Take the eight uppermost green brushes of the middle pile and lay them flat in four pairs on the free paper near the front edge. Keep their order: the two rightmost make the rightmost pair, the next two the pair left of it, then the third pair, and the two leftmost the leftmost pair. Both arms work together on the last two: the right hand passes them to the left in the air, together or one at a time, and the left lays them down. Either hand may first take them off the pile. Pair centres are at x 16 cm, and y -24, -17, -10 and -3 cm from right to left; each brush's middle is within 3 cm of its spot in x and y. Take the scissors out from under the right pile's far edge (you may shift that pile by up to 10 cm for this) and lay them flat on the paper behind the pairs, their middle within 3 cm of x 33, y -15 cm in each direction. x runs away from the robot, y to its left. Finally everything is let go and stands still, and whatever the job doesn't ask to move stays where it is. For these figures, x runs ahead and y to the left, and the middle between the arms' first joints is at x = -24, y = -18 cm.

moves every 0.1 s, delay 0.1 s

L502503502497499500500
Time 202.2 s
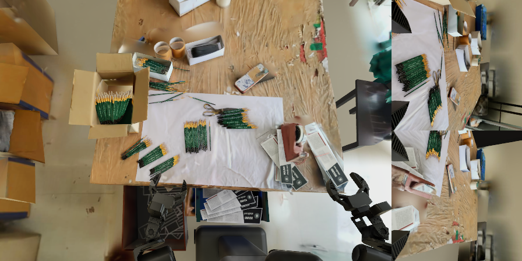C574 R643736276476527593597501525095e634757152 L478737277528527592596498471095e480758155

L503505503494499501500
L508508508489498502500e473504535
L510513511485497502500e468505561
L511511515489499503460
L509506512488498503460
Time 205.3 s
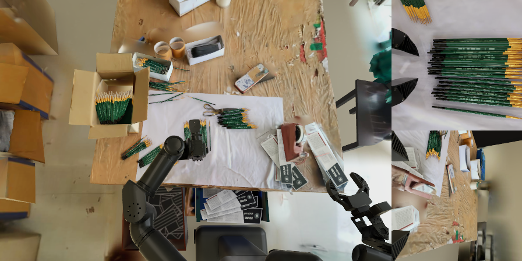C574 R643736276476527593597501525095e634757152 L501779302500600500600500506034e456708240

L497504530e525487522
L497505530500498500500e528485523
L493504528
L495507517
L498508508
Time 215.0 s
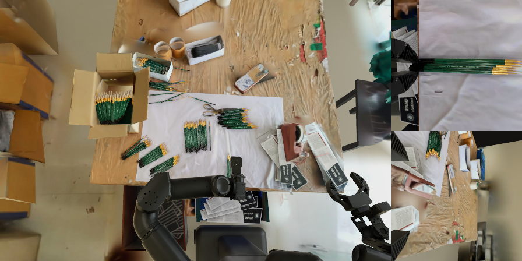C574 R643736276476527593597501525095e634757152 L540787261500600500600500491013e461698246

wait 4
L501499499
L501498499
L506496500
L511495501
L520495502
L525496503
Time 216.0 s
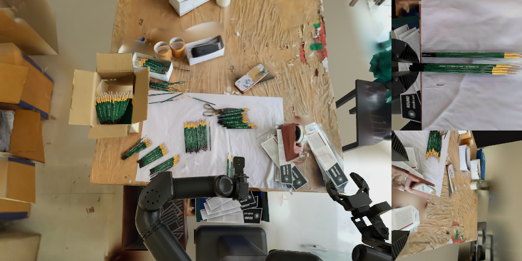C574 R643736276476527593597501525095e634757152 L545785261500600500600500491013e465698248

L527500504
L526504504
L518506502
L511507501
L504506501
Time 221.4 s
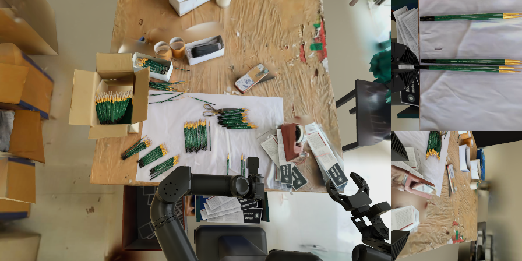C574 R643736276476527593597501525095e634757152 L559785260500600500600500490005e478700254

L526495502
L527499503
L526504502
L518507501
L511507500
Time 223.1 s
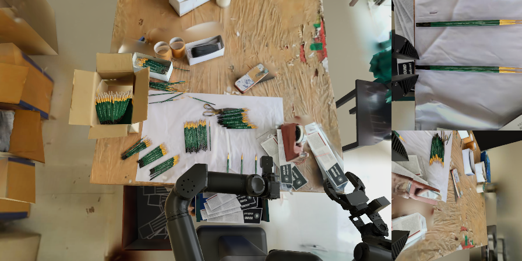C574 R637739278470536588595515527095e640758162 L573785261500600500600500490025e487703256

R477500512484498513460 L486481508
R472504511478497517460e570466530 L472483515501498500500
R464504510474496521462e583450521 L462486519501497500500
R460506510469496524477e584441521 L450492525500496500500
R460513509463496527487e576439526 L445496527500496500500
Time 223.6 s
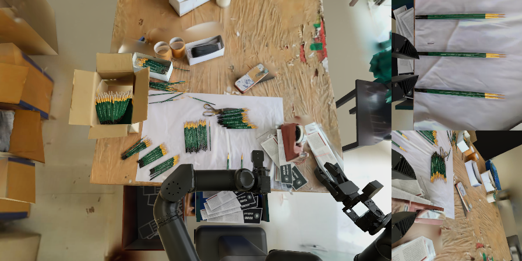C574 R625737284458542581589534529040e658751176 L557779268500600500600500493025e475698252

R463520510459497526495e562443532 L441499529500495500500
R467523512461498523500e544452536 L441499529501496500500
R470521512469498518500e526465534 L440499530501496500490
R470515511477497515500 L440499529500495500490
R470509511480497515500 L440500530500495501492e477501482
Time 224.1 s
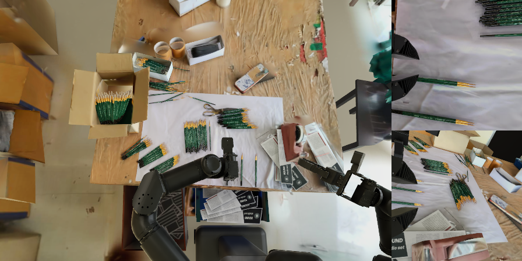C574 R607743289434556550566575504036e677733190 L527778283501600499600499500018e458695244

R471508512481497515500 L440500530501495501500e482502485
R475507510484497513500 L444501528500495500500
R478506509486498511500 L447502526500496500500
R485504507490499507500 L458507523501497500500
R490503505494499505500 L467511519500497500500
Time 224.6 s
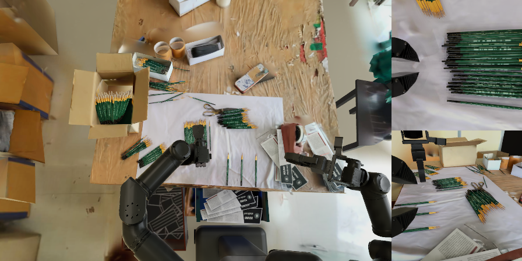C574 R595745293420551532549586484036e675732202 L500779296500600501600500506015e451696239

R495501503497499502500 L482514510
R498501500 L492515506
L499511502
L500507501
L501503500
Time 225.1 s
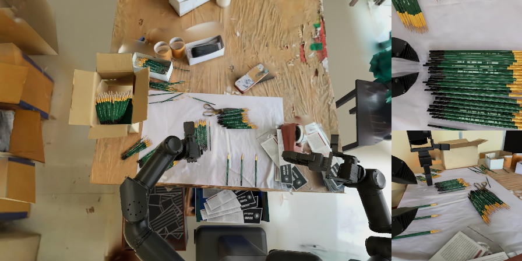C574 R594746294419550530547586482036e674732205 L495785300500600500600500507015e452697239

hold
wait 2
L500501501
L500501502
L499501505
L499501508
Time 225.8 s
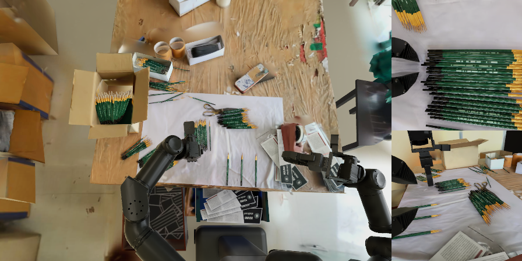C574 R594746294419550530547586482036e674732205 L495785301500600500600500507015e453697240

L499500509
L499500508
L499500508
L499500509
L499500506500500500485
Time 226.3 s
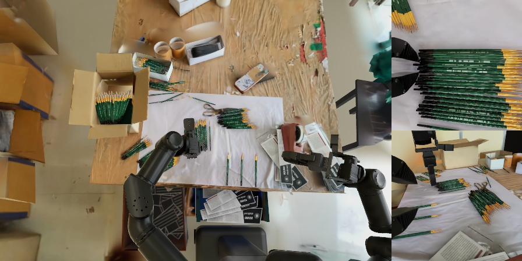C574 R594746294419550530547586482036e674732205 L495785305500600500600500507015e456697242

L499500502500500500485
L500500500500500500491
L500500500501500500495
L500500500500500500495
L500500500500500500495
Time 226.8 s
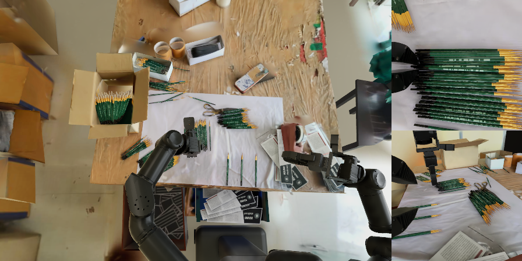C574 R594746294419550530547586482036e674732205 L495785305500600500600500507006e457697243

hold
hold
hold
hold
hold
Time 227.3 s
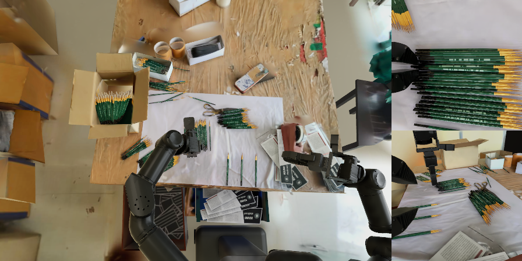C574 R594746294419550530547586482036e674732205 L495785305500600500600500507006e456697243

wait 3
L500498500
L500496499
L500492497
L500489496
L501489497
L501490498
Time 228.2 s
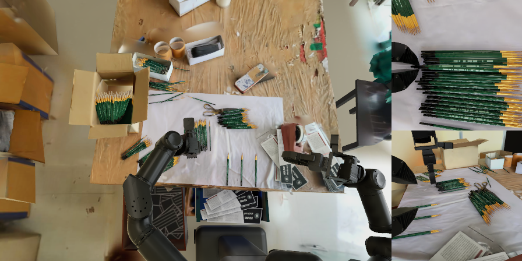C574 R594746294419550530547586482036e674732205 L495782303500600500600500507006e455696242

L501494499
L500497501
hold
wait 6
R494500502 L502497499500502499495
R488501505 L504493498500504499495
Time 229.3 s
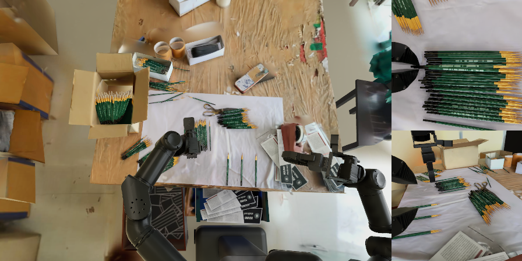C574 R593746294419551530547586482036e672733206 L495781303500600500600500506005e454695241

R472502510 L509484496500509497495
R461503514 L514476495500513496495
R448503516 L518468494500516494495
R442503520 L520464493499519493495
R438504521 L518467494500517494495
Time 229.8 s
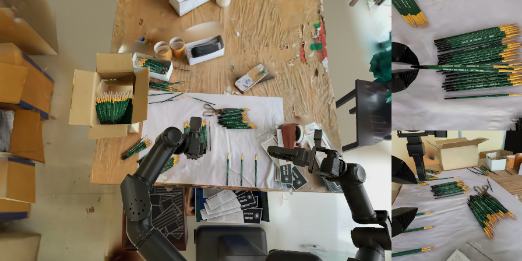C574 R573748302419551530547586482036e661739216 L502768299508600497598491481005e456691243

R439504522 L516471496500514495495
R439504522 L510480497500510496495
R439504521 L507487499500506498495
R439504521 L503495499
R441505521 L502498500
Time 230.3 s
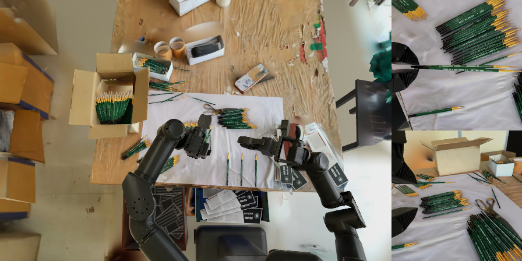C574 R542751313419551530547586482036e639742230 L508759297513599495593486465005e459687245

R448507519 Le500490499
R454510517 Le500488499
R463513514 L499499501
R469514512e483486514
R476514510e490486513
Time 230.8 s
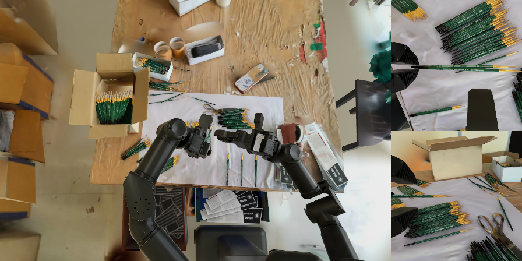C574 R520756321419550530546587482036e622738239 L507759297512599495593487465005e460684245

R481513508
R486509504 Le500490499
R491505503 Le500489499
R495502502500500500465e502494504 L498498501
R497500501500500501465e504495503
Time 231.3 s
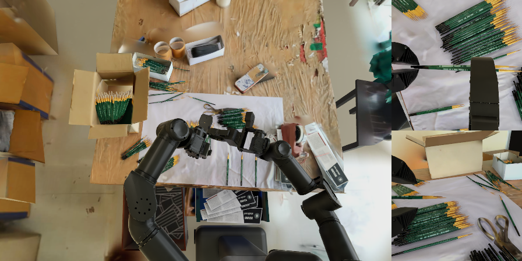C574 R513760323419550530547587482026e618734243 L507759297512599495593487465005e460682245

R501500501501501500475
R500499501501501500494
R499497501
R499497501
R499497501
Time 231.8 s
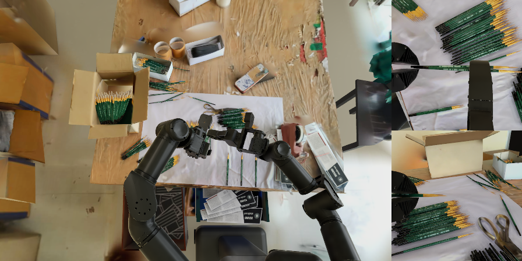C574 R514761323419551530547586482004e619734243 L507759297513599495593486466005e460682245

R499497501
R499498501
R499498501
R499498500
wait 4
L501501499500500499526
L501501499500500499526
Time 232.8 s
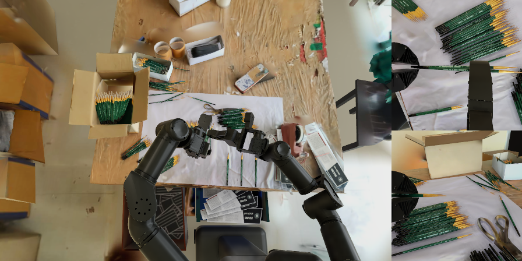C574 R514760324419550531547587483004e619734243 L507759297513599495593486465008e460682245

L501500500500500500521
R502506499 L498498503501500500508
R502506499 L498499503
R502505499 L499499501
R501503499
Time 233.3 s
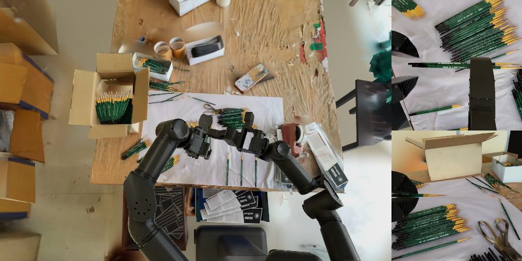C574 R513759324419549531546587483004e620734243 L508759297513599495593486465029e459682245

R501503500
R503503493 L501499494
R505504486 L503497488
R508506473 L507497479499500496500
R510507464e528519480 L511497474497500493500
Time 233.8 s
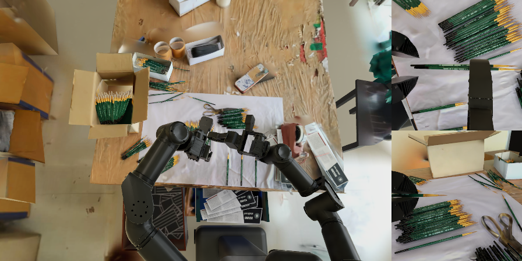C574 R516762318419550531547586482004e624738239 L509759292515599494592484465029e456683242

R512510456e531521475 L514501472495500487500e481504485
R512511451 L517504472494501482500e482512485
R511511452 L515511474494500482500
R511508456 L519517474493500483500
R508505468 L517519479495500489500
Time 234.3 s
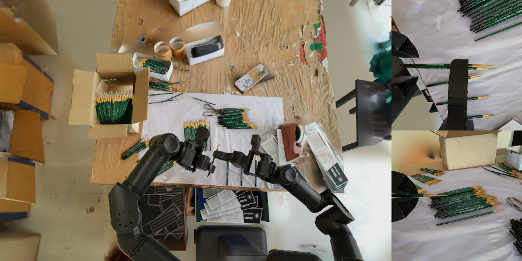C574 R522767296419550531547586483004e636747227 L517762279543589484583455469029e448688236

R505503478 L514517484498500494500
R503500491 L510511491
R501499498 L506507497
R501498502 L503502500500500500471
R501499502 L502500500500500500471
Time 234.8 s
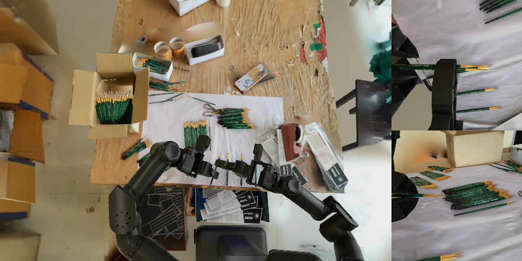C574 R523768290419550530547587483004e640750221 L521767275547587483581450470021e446693234

R501499501 L501500500500501500480
R500498501 L502499499500501500494
L502499499500501500494
L502499499500500499494
hold
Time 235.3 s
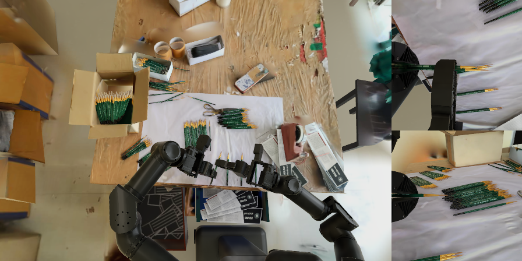C574 R523768290419550531547586482004e640750221 L521768275547587483581451470006e446693234

hold
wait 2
R500499500500500500532
R500499500500500500533
R500500500500499500526
R500501500499500500510 L497501502
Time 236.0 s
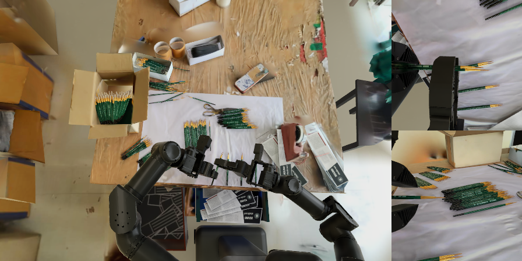C574 R523768290419550531547587483033e640750221 L522767275548586482581449470006e446693234

L497501502
L498501501
hold
hold
R505498498
R509495496
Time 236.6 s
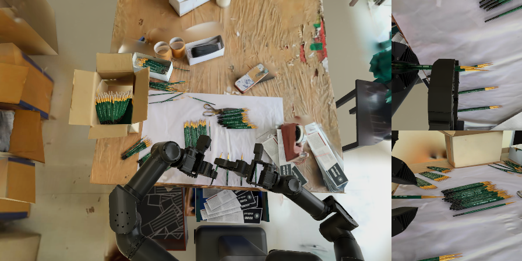C574 R524768290419550530547587482035e642749220 L522767275547586483581450470006e446693234

R520489495 L500503500500499503495
R528485493 L500505500501498506495
R541481495 L501511498502495511495
R549480496 L501515498503492516495
R558481504 L500520495504491520495
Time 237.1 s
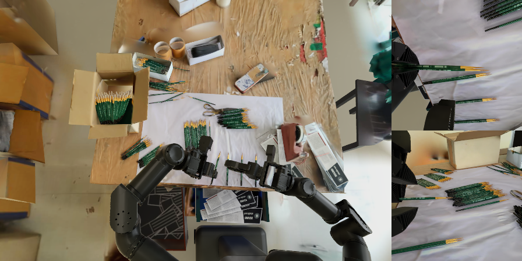C574 R540760287419550530547587481035e654745216 L521772276534593489590465476006e447692234

R561482507 L500523495505490522495
R563483511e534479483 L502523493504492520495
R564483511e530478484 L502523493503493517495
R565484512 L502521495502495511495
R566484513 L502519495500497507495
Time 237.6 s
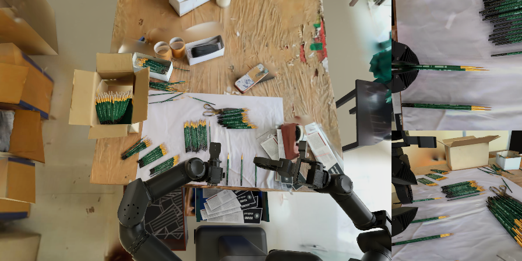C574 R571751290418550529546587482035e671733208 L521783275503600500599497489006e450692238

R558487511 L500512497500499503495
R550489510 L501507498e501507500
R535493507 L500504499
R523495506
R510497503
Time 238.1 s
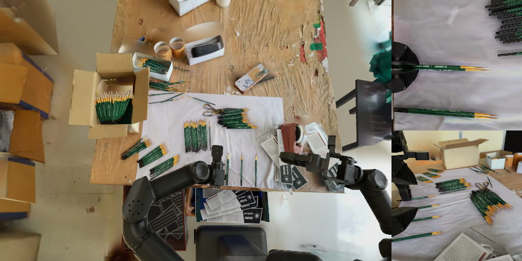C574 R592746293419550530547586482035e680723205 L521787274500600500600500490006e451695239

R504498503
hold
hold
hold
hold
L500500500500500500514
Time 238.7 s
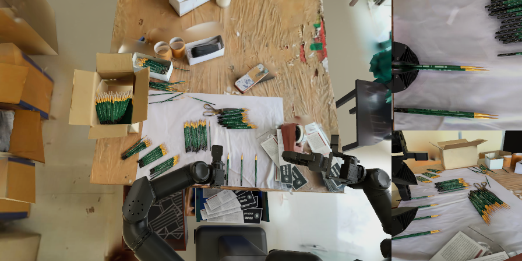C574 R594745294419550531547587482035e680722205 L521787274500600500600500490006e451695239

hold
hold
L500500500500500500495
L500500500500500500492
L500500500500500500493
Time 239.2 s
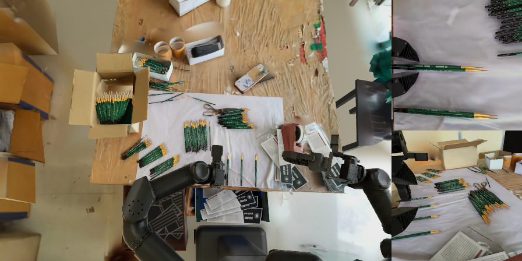C574 R594745294419550531547587482035e680722205 L521787274500600500600500490012e451695239

hold
hold
hold
hold
L500495500500500500521
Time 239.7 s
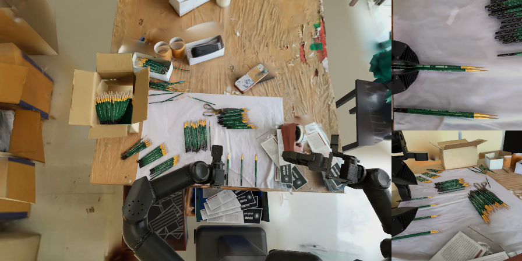C574 R594745294419550531547587482035e680722205 L521787274500600500600500490009e451694239

L500489500500500500521
L499481509501504501516
L499477518502508501506
L497478536504515503500
L494482549505522504500
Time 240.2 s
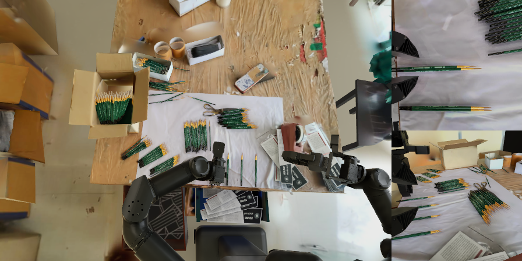C574 R594745294419550531547587482035e680722205 L520780280498600501597502477029e456692242

L492487563506527505500
L491492569506530506500
L492493571506530506500e550507525
L493494568506530506500
L493495571506533506500e535482512
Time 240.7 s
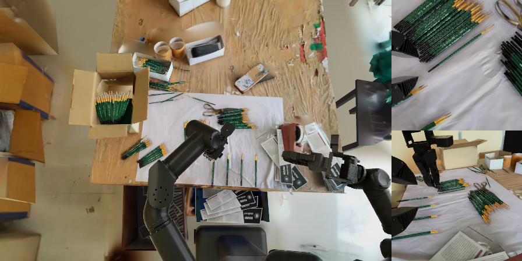C574 R594745294419550531547587482035e680722205 L516777310493599514575515435029e474688253

L490493582506539508500e534474510
L486488593508546511500e533477509
L483486597508551513500e532487508
L483488583505548514500e528498507
L481493563503541515500e525509506
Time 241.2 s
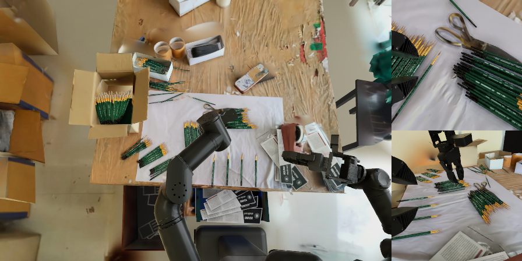C574 R594745294419550531547587482035e680722205 L515776342499596529535528410029e483686256

L484499534501523511500
L491505511500506504500
L500503503
L501501501
hold
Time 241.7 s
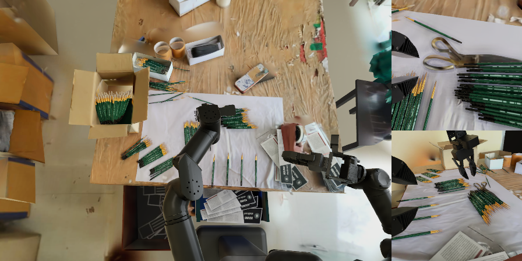C574 R594745294419550531547587482035e680722205 L511776352496595531513531406029e489688257

L502501500
L502501500
hold
hold
hold
L503502501500500500485
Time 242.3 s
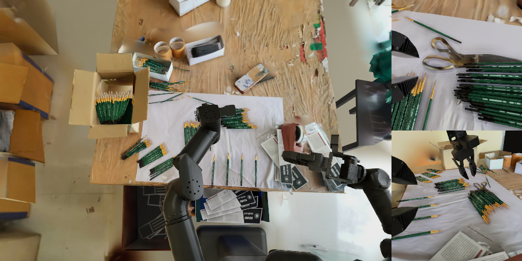C574 R594745294419550531547587482035e680722205 L511776352496595531513531406029e490689257

L505504502500500500485
L511509504500499500488
L516512507500499500495
L517515507
L514515506
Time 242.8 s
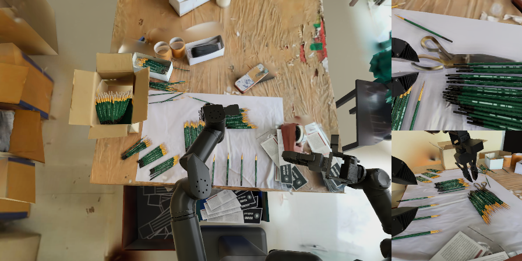C574 R594745294419550531547587482035e680722205 L517780354496595531513531406015e497694258

L507514504
L505513502
L500510501
L501508500
L500505500
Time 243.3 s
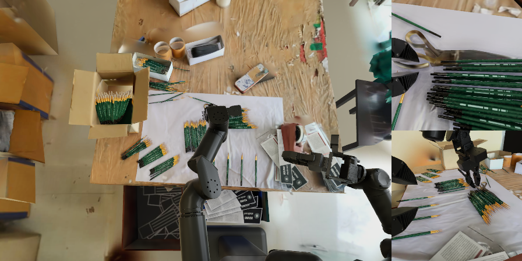C574 R594745294419550531547587482035e680722205 L519786355495595531513531406014e503700257

L501503500e499508499
L501503499500499499486e498507499
L503503498499498498486
L501502498499500499491
L500502499500500500493
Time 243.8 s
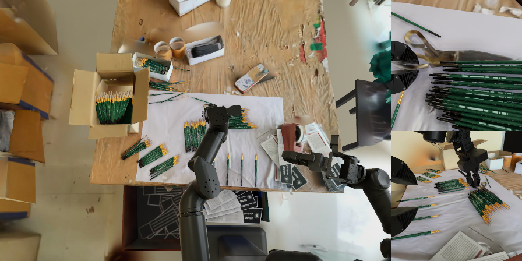C574 R594745294419550531547587482035e680722205 L519786356495595531514531406008e504702257

L501502498500500500493
L501502498499500500493
L501502498
L500502499
hold
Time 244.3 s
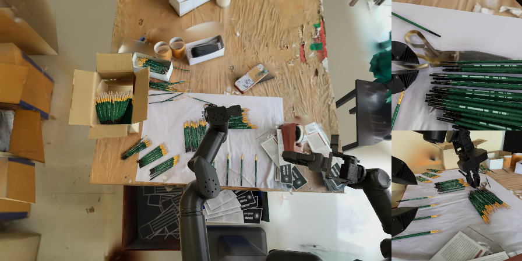C574 R594745294419550531547587482035e680722205 L519786356495595531514531406008e504702257

hold
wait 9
L500501499501498500493
L499501499501497500493
L498500499502493500493
L497500500503490501493
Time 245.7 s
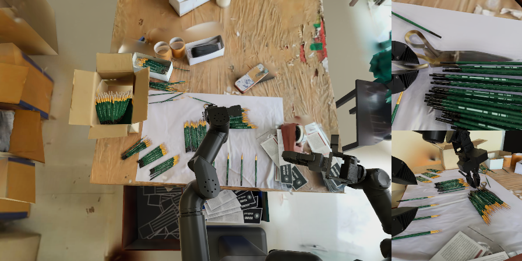C574 R594745294419550530547587482035e680722205 L519786356494594533519533408008e504702257

L497497500503489501493
L496493501504488501493
L496485501503491501493
L500477501503495500493
L505473496
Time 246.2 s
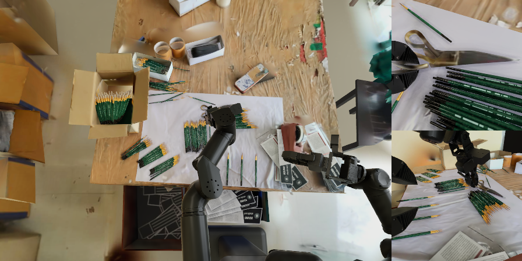C574 R594745294419550530547587482035e680722205 L518784354486593535532537413008e503700257

L506474488501501500493e471484501
L515480474499505499493e463488499
L521487463499506498493
L525492456498508498493
L525493454498508498493
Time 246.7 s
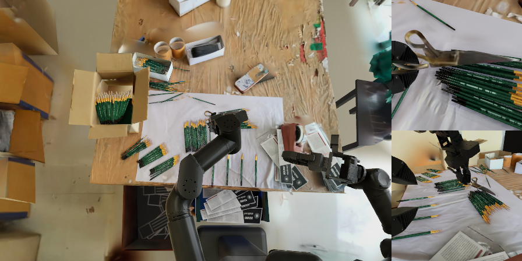C574 R594745294419550530547587482035e680722205 L524778338489594533527535410008e489695257

L523494455498508498493
L522495457499507499493
L518502465499506499493
L515508472499505499493
L507513486
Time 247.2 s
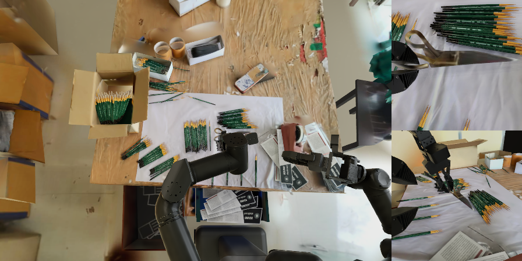C574 R594745294419550530547587482035e680722205 L533780317494595530517531406008e481696255

L504516495
L501513501
L502509503e502499501
L501503505e502493501
L499500504
